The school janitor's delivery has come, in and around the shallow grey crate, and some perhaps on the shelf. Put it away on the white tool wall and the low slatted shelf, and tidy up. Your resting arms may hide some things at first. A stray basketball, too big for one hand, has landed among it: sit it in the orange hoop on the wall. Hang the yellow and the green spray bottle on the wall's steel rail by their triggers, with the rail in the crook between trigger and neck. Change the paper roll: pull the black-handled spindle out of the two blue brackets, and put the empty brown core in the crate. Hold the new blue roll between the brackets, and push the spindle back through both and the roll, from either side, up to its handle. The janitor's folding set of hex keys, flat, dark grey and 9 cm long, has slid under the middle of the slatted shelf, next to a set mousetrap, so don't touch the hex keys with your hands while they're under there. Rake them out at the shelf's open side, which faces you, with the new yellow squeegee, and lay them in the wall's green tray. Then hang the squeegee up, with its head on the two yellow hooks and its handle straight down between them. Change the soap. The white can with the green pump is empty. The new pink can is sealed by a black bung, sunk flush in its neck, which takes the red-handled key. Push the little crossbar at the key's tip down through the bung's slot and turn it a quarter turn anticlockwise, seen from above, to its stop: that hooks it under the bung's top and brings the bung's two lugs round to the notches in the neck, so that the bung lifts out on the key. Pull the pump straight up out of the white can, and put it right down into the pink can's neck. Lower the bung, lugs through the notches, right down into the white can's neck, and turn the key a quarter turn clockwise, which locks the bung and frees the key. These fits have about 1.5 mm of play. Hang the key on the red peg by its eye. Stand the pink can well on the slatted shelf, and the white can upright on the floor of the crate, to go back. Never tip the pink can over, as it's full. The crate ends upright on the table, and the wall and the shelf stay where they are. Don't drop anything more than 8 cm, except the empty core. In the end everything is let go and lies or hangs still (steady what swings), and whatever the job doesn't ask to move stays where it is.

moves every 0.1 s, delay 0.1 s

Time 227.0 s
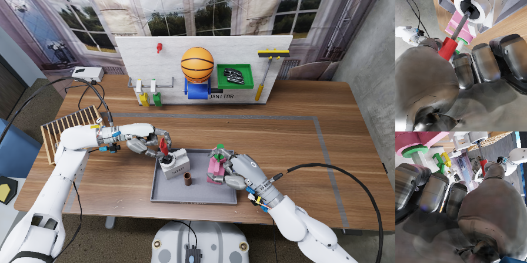C559 R507665317416550522492529405047e609642208 L470664331568555452557502582018e404639258

L499497498
L501502498
hold
L501498500
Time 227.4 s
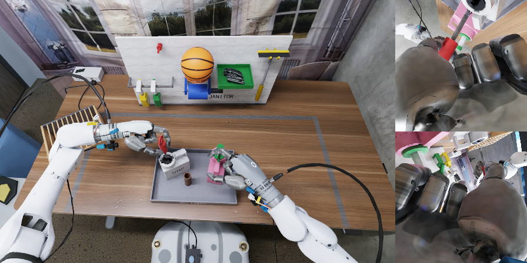C559 R507665317416550522492529405047e609642208 L469662330568555451557503582018e400636257

L501498500
hold
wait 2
L498495515500488500490
L496490530500476500490
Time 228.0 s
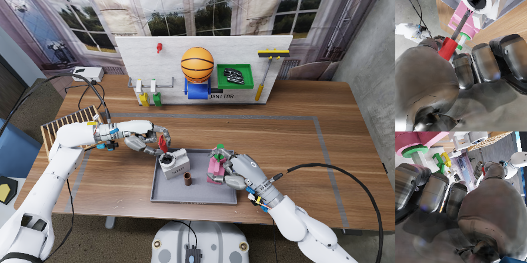C559 R507665317416550522492529405047e609642208 L470660334571555456551502586018e397636254

L492489532500471501490
L494490530500471501490
L495490528499472501490
L496490529499471501490
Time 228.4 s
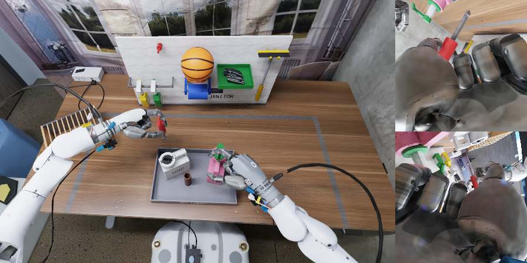C559 R507665317416550522492529405047e609642208 L467655350583555491509503600018e388634240

L497489529500471501490
L499489527500473501490
L500488528500474500490
L501486530500474500490
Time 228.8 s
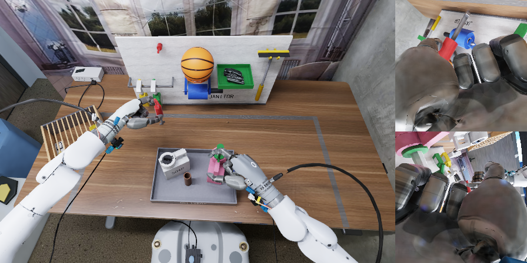C559 R507665317416550522492529405047e609642208 L464651364578556526467503594018e386635235

L503484531500473499490
L505481532501473499490
L507481531501475499490
L508482531501476499490
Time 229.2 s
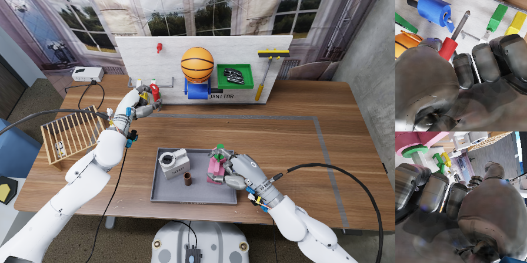C559 R507665317416550522492529405047e609642208 L462648376564557552436503576018e396642241

L507482533501475499490
L507483534501474498490
L509485537501480498490
L510487540500487498490
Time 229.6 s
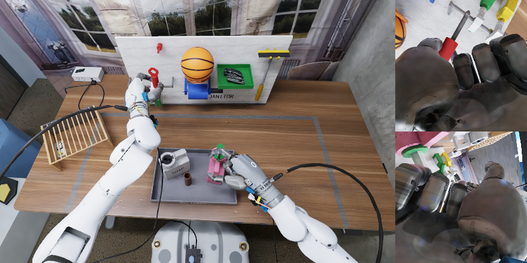C559 R507665317416550522492529405047e609642208 L462642391538556573411502545018e421647259

L504490540500493499490
L502491540
L500494524
L500495508
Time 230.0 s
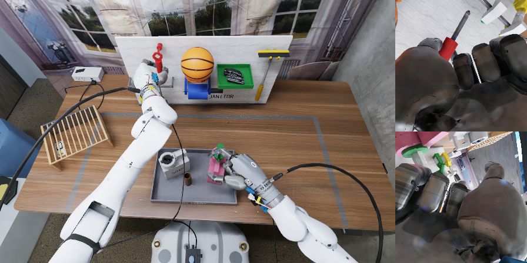C559 R507665317416550522492529405047e609642208 L462639404534556575408503539018e432643268

L502498501
L502500500
hold
Le497498502
Le497498502
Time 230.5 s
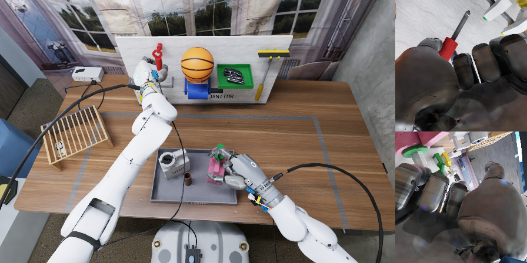C559 R507665317416550522492529405047e609642208 L463639404534556575408503540018e432642270

L499498501
L498499501
hold
hold
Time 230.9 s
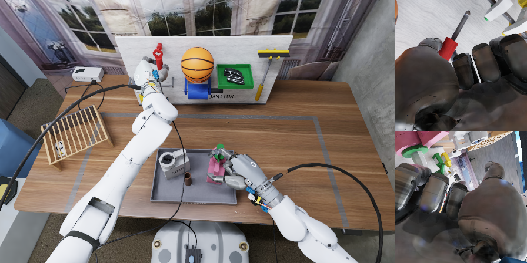C559 R507665317416550522492529405047e609642208 L463639405534556575408503540018e432642270

hold
hold
hold
hold
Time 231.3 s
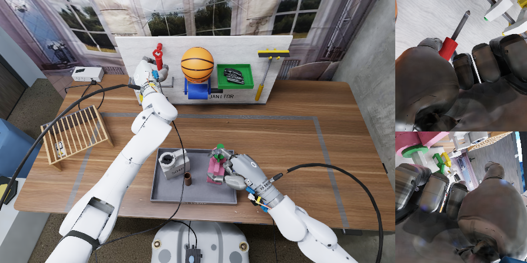C559 R507665317416550522492529405047e609642208 L463639405534556575408503540018e432641270

L500500503
L500500506
L501500506500501500490
L502500506
L501500506
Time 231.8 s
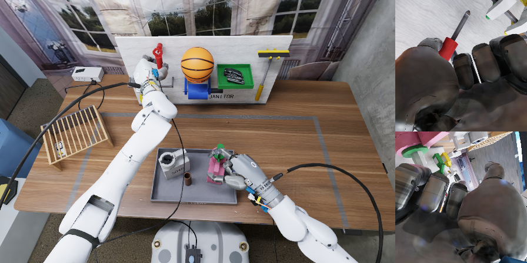C559 R507665317416550522492529405047e609642208 L463639407534556575408502540018e432640271

L500500506
L501500506
L502500507499501500490
L502500506
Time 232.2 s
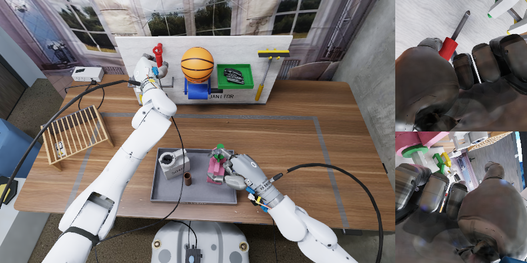C559 R507665317416550522492529405047e609642208 L462639409534556575409502540018e432639272

L502500506
L501501506
L502500505
L502502504
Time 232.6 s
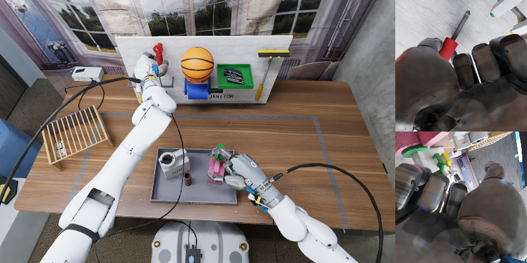C559 R507665317416550522492529405047e609642208 L462640412535557575409502541018e432637274

L502505503
L502505501
L502503500
L502502499
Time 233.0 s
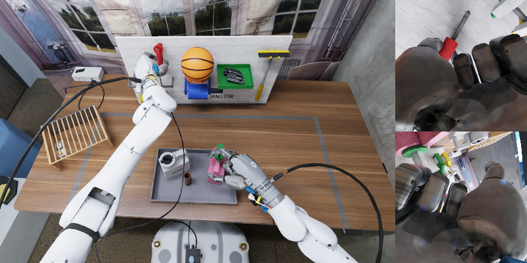C559 R507665317416550522492529405047e609642208 L462641413535557575409502541018e433637274

L502502499
L502502499
L502502499
L501501499
L501500500
hold
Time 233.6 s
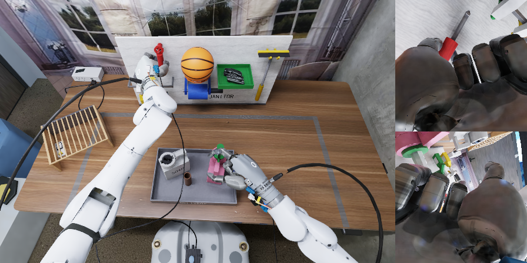C559 R507665317416550522492529405047e609642208 L463641412535557575409503541018e433637274

hold
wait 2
R524496510496505500500 L500500500500500500527
R547492520492511500500 L500500500500500500527
R557489525491513499500 L495492489500500500520
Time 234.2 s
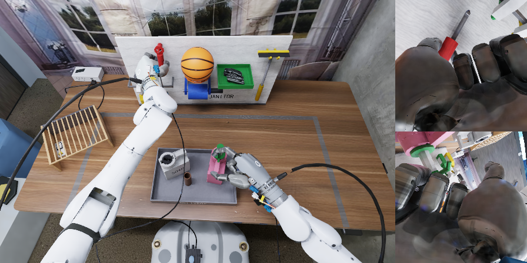C559 R517664322418551525485523404047e612638206 L463641412535557575409503541037e432638273

R555488522490512500500 L490483477
R556489522490512500500 L489484473501502501500
R556489523491512499500 L493491475501505502500
R557488523491512499500 L502503469500511504505
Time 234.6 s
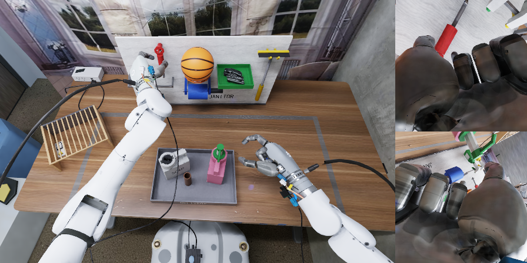C559 R539660330422554531468508406047e618627203 L461635403537556574410501544039e424640269

R557488523490513500500 L507508463500516507505
R534492514495508499500 L513515455500524510507
R510495505 L517519450499529512506
Re498504498 L515522450499529514508
